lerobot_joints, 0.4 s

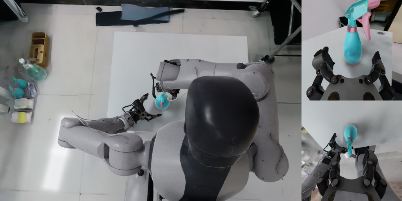R joints 42 -104 -37 -88 132 56 0, 309 94 221, 0 1 -100, -21 -98 -1, 73. L joints 51 -33 14 -88 46 8 60, 284 142 86, 57 -82 1, -82 -57 -2, 117. Camera -45 154 1414, 25 1 -97, 4 -100 0
{"right_j1.pos": 42.0, "right_j2.pos": -103.7, "right_j3.pos": -36.6, "right_j4.pos": -88.0, "right_j5.pos": 132.0, "right_j6.pos": 55.6, "right_j7.pos": 0.3, "right_grip.pos": 60, "left_j1.pos": 51.1, "left_j2.pos": -33.1, "left_j3.pos": 14.0, "left_j4.pos": -88.1, "left_j5.pos": 45.7, "left_j6.pos": 7.7, "left_j7.pos": 60.0, "left_grip.pos": 97}

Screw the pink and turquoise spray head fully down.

{"right_j1.pos": 53.7, "right_j2.pos": -93.8, "right_j3.pos": -39.0, "right_j4.pos": -99.4, "right_j5.pos": 127.5, "right_j6.pos": 54.7, "right_j7.pos": 9.4, "right_grip.pos": 83, "left_j1.pos": 51.7, "left_j2.pos": -20.5, "left_j3.pos": 16.1, "left_j4.pos": -96.0, "left_j5.pos": 48.6, "left_j6.pos": 6.6, "left_j7.pos": 64.3, "left_grip.pos": 99}
